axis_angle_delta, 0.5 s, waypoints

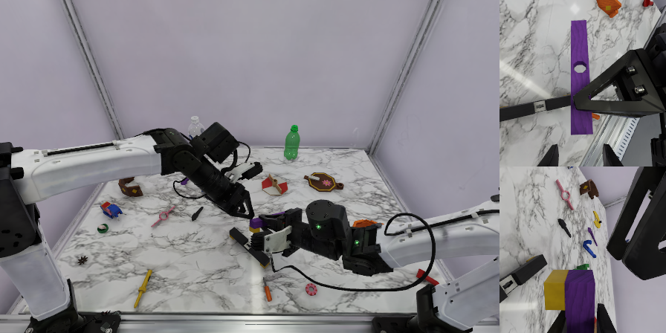R 205 -42 157, 56 75 -34, 52 -1 85, 18. L 204 7 199, -3 -60 -80, -72 -54 44, 37. Camera -174 1 659, 77 -1 -64, 0 -100 1

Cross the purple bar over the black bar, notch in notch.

right position: 0.0 -0.1 -0.2; rotation: -0.90 0.43 0.00 0.4; gripper: 0.4
left position: -0.1 0.0 -0.4; rotation: 0.99 0.13 0.07 0.5; gripper: 3.6
